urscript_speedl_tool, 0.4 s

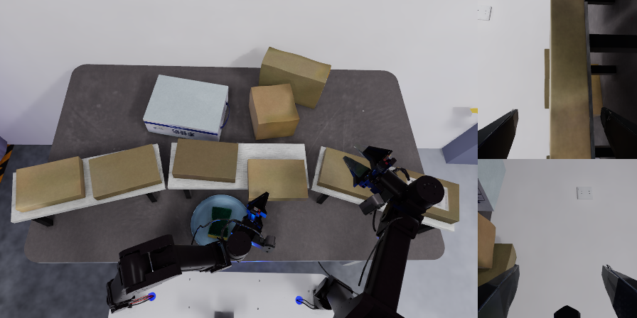R 324 702 349, -69 0 73, 0 -100 0, 74. L 117 901 284, 51 5 86, 1 100 -6, 74. Camera 1041, 4 91 42, 100 -4 0

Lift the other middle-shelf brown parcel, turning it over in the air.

speedl(in_tool([0.000, 0.000, 0.000, 0.00, 0.00, 0.00]), a=5) # right
rq_move(51) # right
speedl(in_tool([0.001, 0.000, 0.059, 0.00, 0.00, 0.00]), a=5) # left
rq_move(165) # left
